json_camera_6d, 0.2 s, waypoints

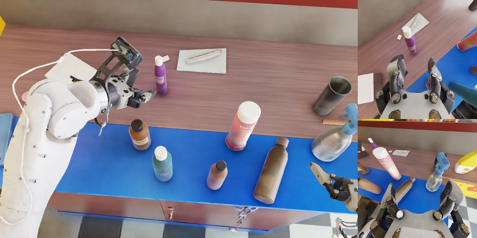R 339 80 634, -19 -73 66, 98 -17 10, 120. L -90 -84 761, 58 -26 77, 71 63 -32, 56. Camera 781, 0 -45 -90
{"right": {"position": [0.339, 0.080, 0.634], "rotation": [-0.040, -0.661, -0.749, 0.981, -0.168, 0.095], "gripper": 0.120}, "left": {"position": [-0.090, -0.084, 0.761], "rotation": [0.404, -0.730, -0.552, 0.707, 0.631, -0.318], "gripper": 0.056}}

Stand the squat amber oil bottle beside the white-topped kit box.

{"right": {"position": [0.339, 0.080, 0.634], "rotation": [-0.040, -0.661, -0.749, 0.981, -0.168, 0.095], "gripper": 0.120}, "left": {"position": [-0.116, -0.038, 0.722], "rotation": [0.401, -0.729, -0.555, 0.713, 0.628, -0.310], "gripper": 0.070}}
